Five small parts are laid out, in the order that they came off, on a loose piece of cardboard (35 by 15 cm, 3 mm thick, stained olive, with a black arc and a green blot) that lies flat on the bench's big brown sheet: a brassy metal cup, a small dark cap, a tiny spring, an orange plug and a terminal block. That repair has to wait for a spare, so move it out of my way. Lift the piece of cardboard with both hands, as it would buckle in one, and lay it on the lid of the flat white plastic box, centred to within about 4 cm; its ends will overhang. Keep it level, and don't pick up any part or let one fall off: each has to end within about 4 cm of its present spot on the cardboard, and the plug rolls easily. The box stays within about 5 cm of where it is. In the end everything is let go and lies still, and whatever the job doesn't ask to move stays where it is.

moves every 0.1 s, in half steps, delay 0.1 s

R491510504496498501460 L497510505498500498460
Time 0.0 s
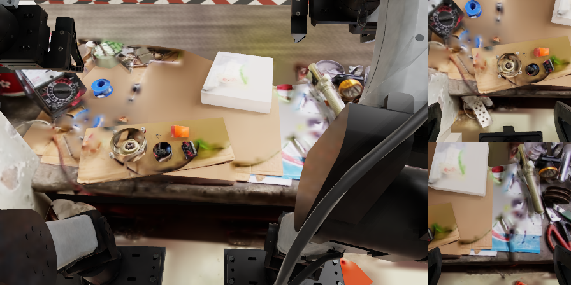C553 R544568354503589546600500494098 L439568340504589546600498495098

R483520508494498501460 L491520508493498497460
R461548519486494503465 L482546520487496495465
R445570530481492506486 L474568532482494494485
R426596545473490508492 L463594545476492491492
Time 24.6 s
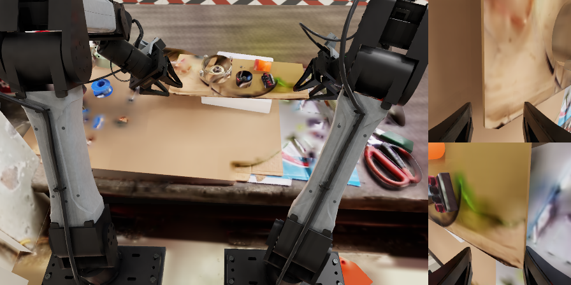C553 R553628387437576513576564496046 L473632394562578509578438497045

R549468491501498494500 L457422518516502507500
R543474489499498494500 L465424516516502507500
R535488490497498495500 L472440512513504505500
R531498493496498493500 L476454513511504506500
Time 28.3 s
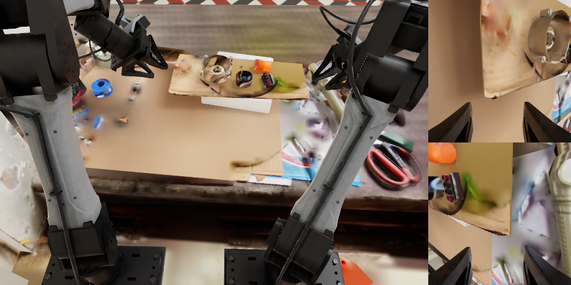C553 R561620386439578513579562497046 L466618396560579514580440493045

done
